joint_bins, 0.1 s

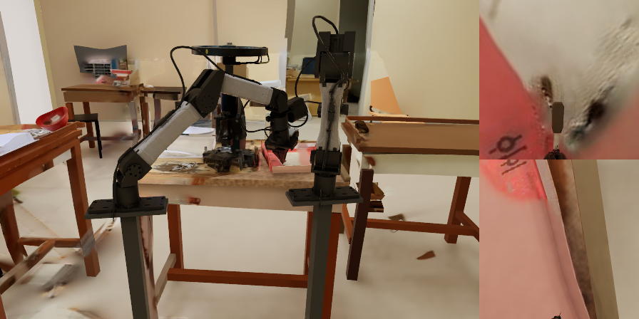R joints -24 78 64 -60 0 0, 257 -397 134, 24 -11 -96, -41 -91 0, 0. L joints -68 142 125 -56 -13 -30, 241 -218 33, 31 -19 -93, -59 -81 -3, 1. Camera -873 83 413, 94 -12 -31, -13 -99 0

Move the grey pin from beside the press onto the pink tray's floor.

128 128 128 128 128 128 0 128 128 126 130 128 128 0
